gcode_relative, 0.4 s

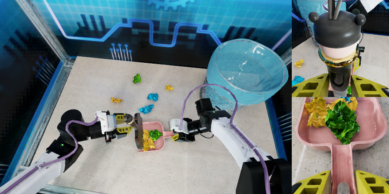R 365 -103 41, -14 67 -73, 99 16 -3, 24. L 333 79 216, 36 -92 -15, -93 -36 -2, 23. Camera 174 -8 763, 45 7 -89, 13 -99 -1

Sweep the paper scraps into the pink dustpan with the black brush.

T1 G91 G1 X0.0 Y0.0 Z0.0 A0.0 B0.0 C0.0 S0.0
T2 G91 G1 X-0.7 Y1.5 Z11.1 A-0.1 B-0.1 C-0.4 S0.0
